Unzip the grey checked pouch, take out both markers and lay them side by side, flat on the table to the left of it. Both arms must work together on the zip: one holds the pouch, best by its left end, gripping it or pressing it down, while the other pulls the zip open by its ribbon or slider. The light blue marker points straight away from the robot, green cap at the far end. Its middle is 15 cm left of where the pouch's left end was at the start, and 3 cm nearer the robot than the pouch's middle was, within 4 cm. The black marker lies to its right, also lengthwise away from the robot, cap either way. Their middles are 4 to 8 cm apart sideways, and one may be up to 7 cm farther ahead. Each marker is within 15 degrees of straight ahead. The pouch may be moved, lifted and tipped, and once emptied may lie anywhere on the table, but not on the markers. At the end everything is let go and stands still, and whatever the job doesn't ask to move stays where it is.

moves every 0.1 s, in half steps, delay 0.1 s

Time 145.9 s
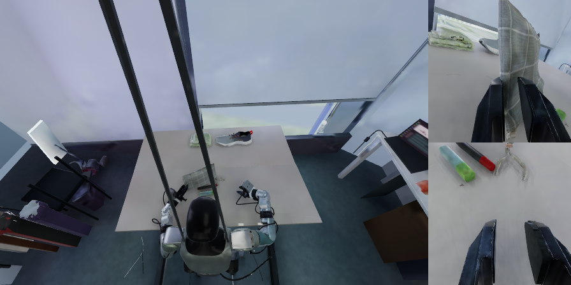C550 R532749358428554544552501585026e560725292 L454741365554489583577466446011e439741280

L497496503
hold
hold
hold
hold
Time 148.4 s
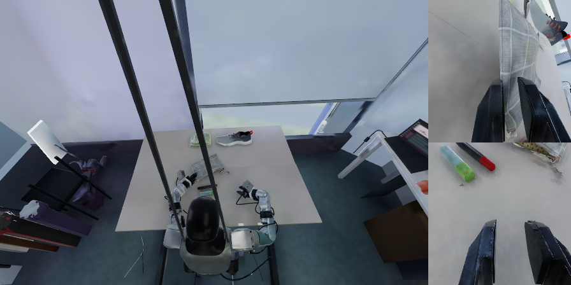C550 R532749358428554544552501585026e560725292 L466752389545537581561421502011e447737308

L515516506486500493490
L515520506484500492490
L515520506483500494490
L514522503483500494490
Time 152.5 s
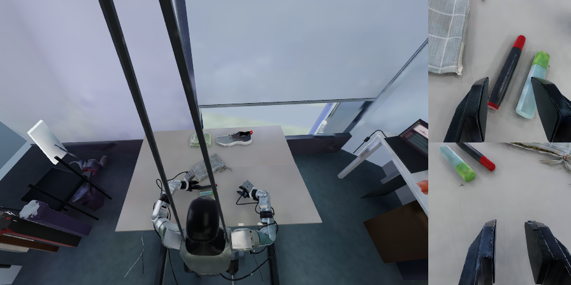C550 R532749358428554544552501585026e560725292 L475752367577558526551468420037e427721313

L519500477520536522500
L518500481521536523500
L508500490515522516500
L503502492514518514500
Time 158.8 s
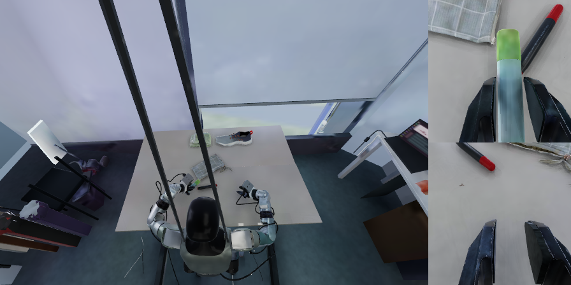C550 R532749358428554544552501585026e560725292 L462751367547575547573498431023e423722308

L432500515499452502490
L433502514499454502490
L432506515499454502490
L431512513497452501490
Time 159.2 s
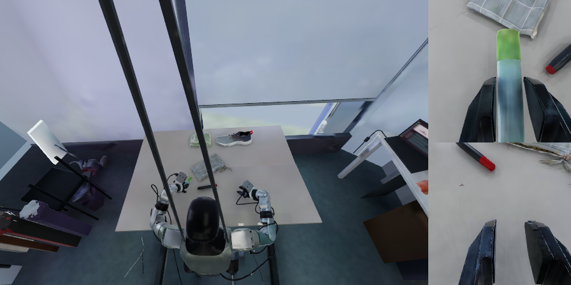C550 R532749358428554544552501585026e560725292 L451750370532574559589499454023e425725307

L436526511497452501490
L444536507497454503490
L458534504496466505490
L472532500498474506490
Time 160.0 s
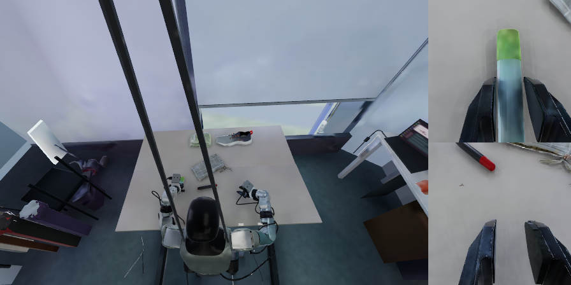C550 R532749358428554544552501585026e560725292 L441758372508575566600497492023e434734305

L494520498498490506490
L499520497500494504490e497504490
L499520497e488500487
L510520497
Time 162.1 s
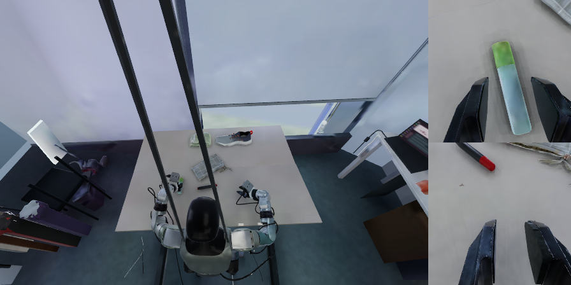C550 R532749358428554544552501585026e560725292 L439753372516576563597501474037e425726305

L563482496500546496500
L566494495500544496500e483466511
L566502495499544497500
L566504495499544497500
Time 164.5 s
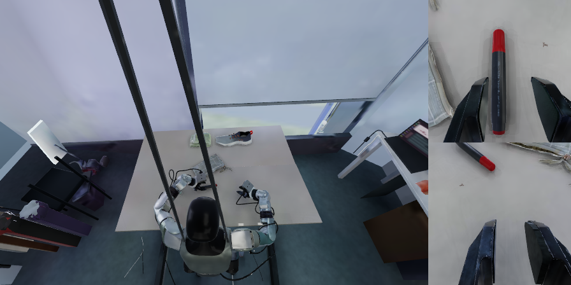C550 R532749358428554544552501585026e560725292 L483754366565575510519497402037e431714322

L500488511
L500488511
L500488511
L501490509
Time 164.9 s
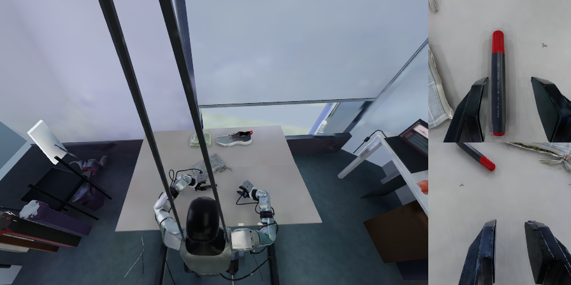C550 R532749358428554544552501585026e560725292 L483754366565575510518498402037e431714322

L500492506
L500496504
hold
hold
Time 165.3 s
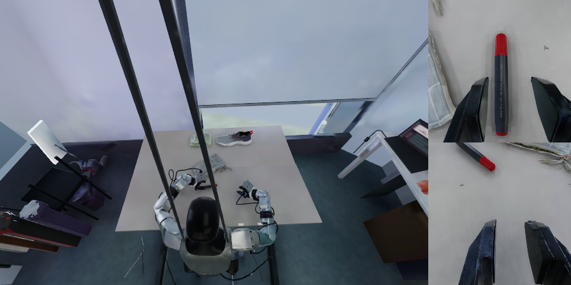C550 R532749358428554544552501585026e560725292 L483753367566575512519499402037e431714322

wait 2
L512522509
L523542517498502499500
L520552514
L502552507
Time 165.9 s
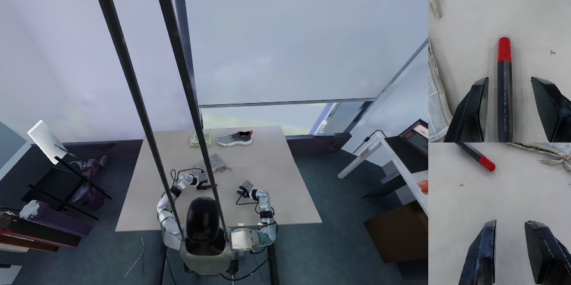C550 R532749358428554544552501585026e560725292 L486756369566574511519498402037e434715323

L494536500
L497526497
L500514496499502502470
L500510496499502502470
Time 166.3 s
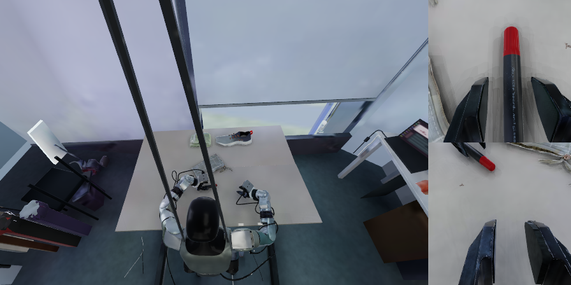C550 R532749358428554544552501585026e560725292 L486761370566574512519499402032e437717323

L500508494499502502482
L500506494499502502491
L500506494499502502491
L500506494499502502491
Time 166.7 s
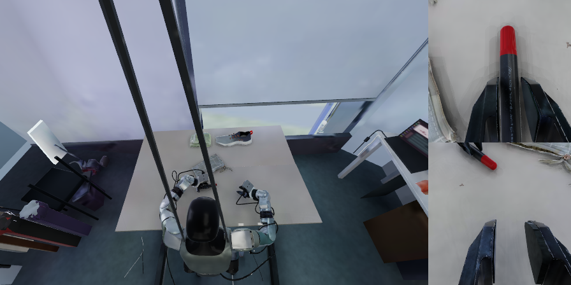C550 R532749358428554544552501585026e560725292 L486762370566574512519499402017e437717323

L500464494
L500422496
L501428498
L508458496
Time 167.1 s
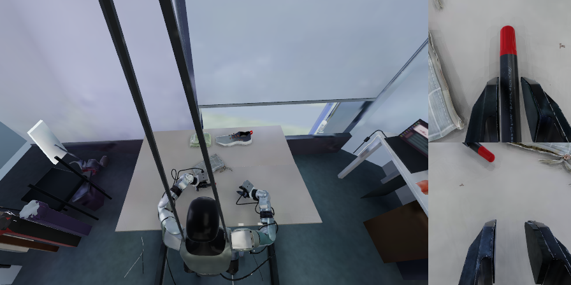C550 R532749358428554544552501585026e560725292 L485755370564576512519500402017e435715324

L506488496
L504490501
L502492501
L501492503
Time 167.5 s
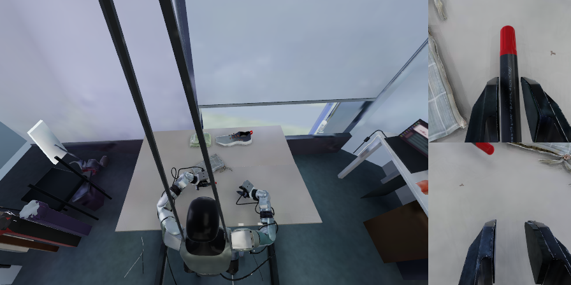C550 R532749358428554544552501585026e560725292 L486753369564576511518499402017e434713324

L501494503
L501496503
hold
hold
hold
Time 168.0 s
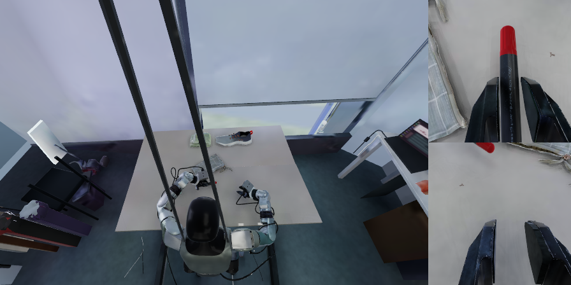C550 R532749358428554544552501585026e560725292 L486752369565575511519499402017e434713324

hold
L485498499501484498490
L470498500501468498490
L460498498500458500490
L461496501500456500490
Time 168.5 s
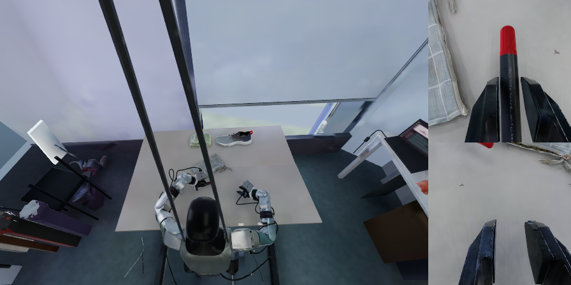C550 R532749358428554544552501585026e560725292 L482752370563575519530499405017e431714322

L460494500500456500490
L457494501500456500490
L455494500500456500490
L455496500500454500490
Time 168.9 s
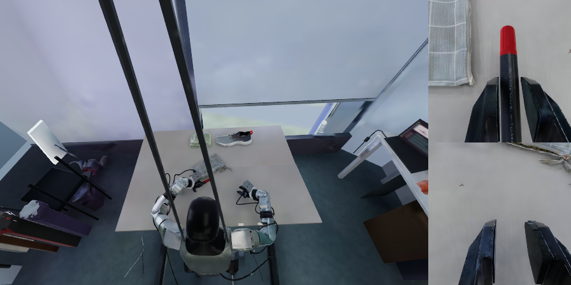C550 R532749358428554544552501585026e560725292 L475752370557575535554499416017e427717317

L453496500499454502490
L453496500499454502490
L451498499499454502490
L449500498499454502490
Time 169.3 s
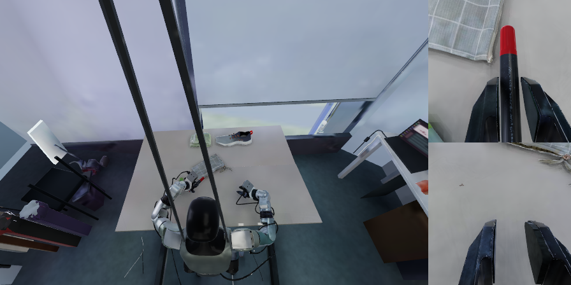C550 R532749358428554544552501585026e560725292 L468751370545575549574498433017e427722313

L449504498499454502490
L448506496499454502490
L450514496499454504490
L451518495499456504490
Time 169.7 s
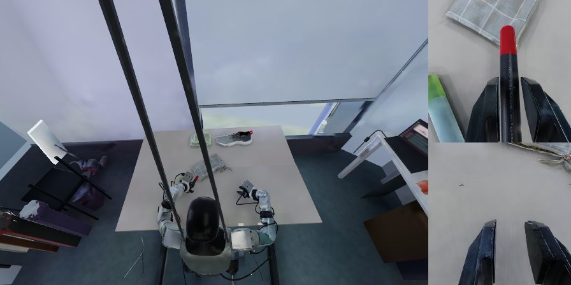C550 R532749358428554544552501585026e560725292 L461751371531574559590498456017e432729311

L462532494499456504490
L477538494499460504490
L489530494499472504490
L486524497499476508490
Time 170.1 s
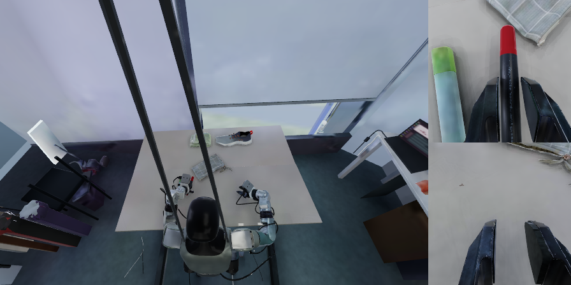C550 R532749358428554544552501585026e560725292 L457755370516575564598496480017e439734308

L489524496499480508490e509512486
L498526495498480506490e507510486
L502524494497484501490
L511520493498490499490
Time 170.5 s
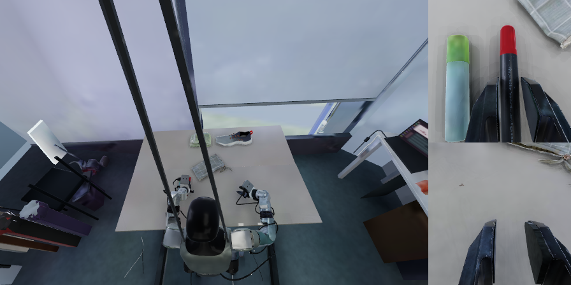C550 R532749358428554544552501585026e560725292 L453758371504575566600500495017e442736306

L509522493
L507522492
L507520494
L504514495499502504522e483498494
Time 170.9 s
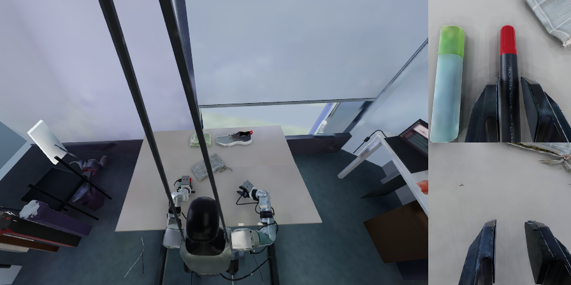C550 R532749358428554544552501585026e560725292 L454761371502575566600498499017e442737305

L505510493499504504522e487498495
L507510492497504503516
L512510490
L510510491
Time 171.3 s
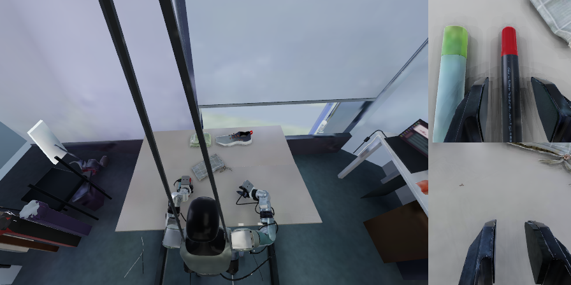C550 R532749358428554544552501585026e560725292 L454761371501575567600499499037e441737305

L503506492
L501504496
hold
hold
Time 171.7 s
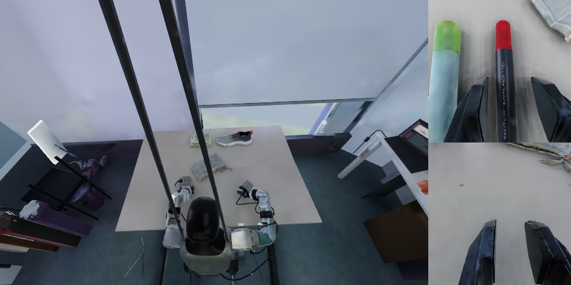C550 R532749358428554544552501585026e560725292 L455762370502575566600500498037e441737304

hold
hold
L497462490
L497426480
L491410454
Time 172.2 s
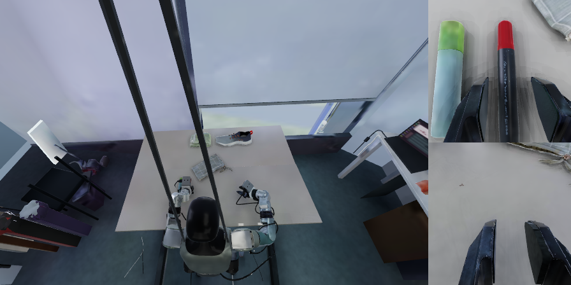C550 R532749358428554544552501585026e560725292 L454759369500575566600501499037e440737304

L483422436507504498500
L496456447505504493500
L520482473502504490500
L521496495500502489500
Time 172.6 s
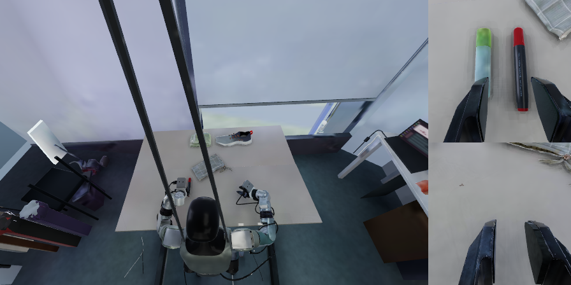C550 R532749358428554544552501585026e560725292 L450747362498573569600504499037e431733303

L504500500
hold
hold
hold
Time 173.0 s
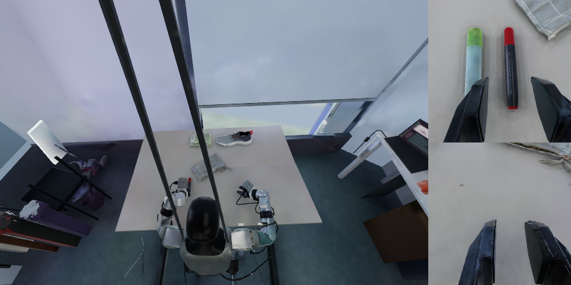C550 R532749358428554544552501585026e560725292 L452747361501573569600501498037e431733303

hold
hold
hold
hold
hold
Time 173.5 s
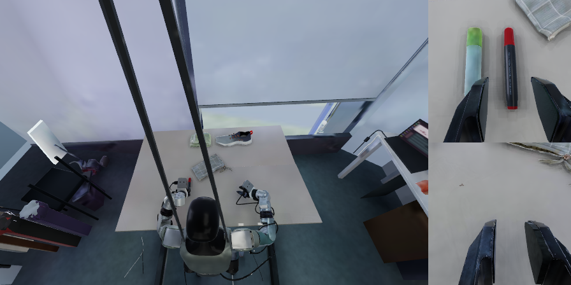C550 R532749358428554544552501585026e560725292 L452747361501573568600500499037e431733303

hold
hold
hold
hold
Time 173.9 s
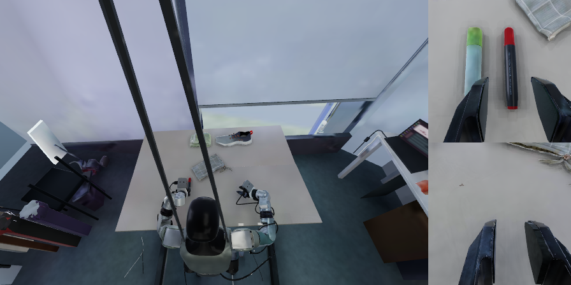C550 R532749358428554544552501585026e560725292 L452747361501573568600500499037e431733303

hold
hold
hold
hold
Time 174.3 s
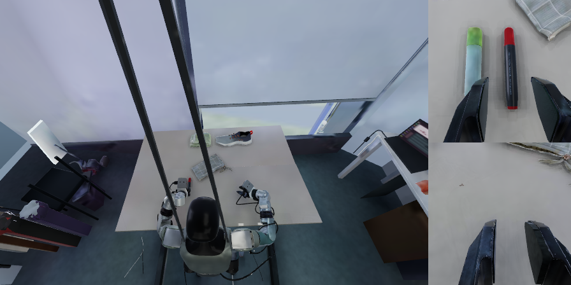C550 R532749358428554544552501585026e560725292 L452747361501573568600500499037e431733303

done
